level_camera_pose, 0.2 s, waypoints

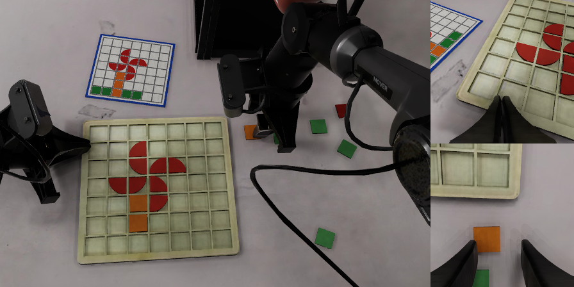R 133 679 393, -17 98 4, -14 -6 99, 38. L -131 687 337, 76 56 33, 40 -1 -92, 0. Camera 702, 9 89 45, 100 -10 0
R533670348483598504486494599038 L467672334576556533540499408000

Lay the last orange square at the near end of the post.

R534670346482598500487498599038 L465678331572563529541496409000
